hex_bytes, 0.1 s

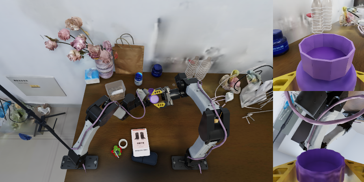R 117 732 425, -96 24 -15, 27 58 -77, 49. L 116 892 550, 83 6 55, 55 0 -83, 58. Camera 977, 2 84 54, 100 -3 0

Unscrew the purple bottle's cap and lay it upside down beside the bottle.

8008008007FD80160FF247D07EB87885F7FF7FDD1A
